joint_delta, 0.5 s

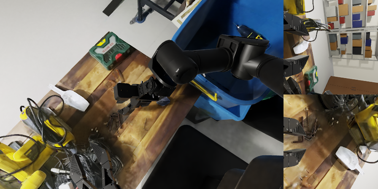R joints -33 -39 39 -118 -74 71 -24, 453 -59 64, 41 40 -82, 70 -71 0, 34. L joints 26 58 -2 -153 54 23 33, 412 133 245, 91 -34 -26, -35 -94 1, 52. Camera 282 27 764, 18 -25 -95, -82 -58 0

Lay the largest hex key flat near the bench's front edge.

R513497546526580447558495 L500500500500500500500499
